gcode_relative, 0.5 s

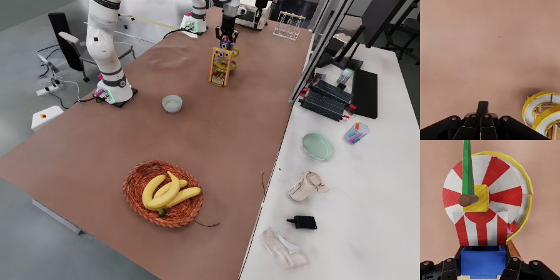R 470 -35 245, 0 0 -100, 99 10 0, 52. L 570 254 281, 0 0 -100, 11 -99 0, 0. Camera 851 -1151 851, -20 55 -81, 90 43 7

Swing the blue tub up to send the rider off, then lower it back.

T1 G91 G1 X0.0 Y0.0 Z0.0 A0.0 B0.0 C0.0 S12.2
T2 G91 G1 X0.0 Y0.0 Z0.0 A0.0 B0.0 C0.0 S0.5
